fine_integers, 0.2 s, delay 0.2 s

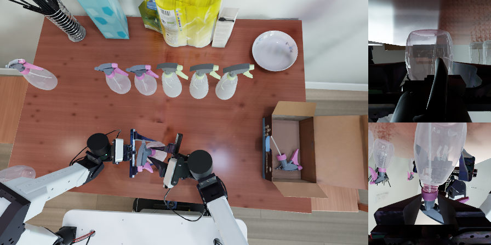R 312 -13 142, 26 93 -25, -96 22 -18, 29. L 315 1 58, 9 -97 -25, 100 9 2, 77. Camera 310 -146 713, 18 7 -98, 6 -100 -6
31178,-1277,14225,-12846,13982,7726,2925,31549,114,5774,13236,14253,-10090,7650

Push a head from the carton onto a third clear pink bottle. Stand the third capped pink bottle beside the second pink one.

31576,-1755,13657,-10811,13289,9231,0,31589,413,5090,13116,14630,-10157,3616
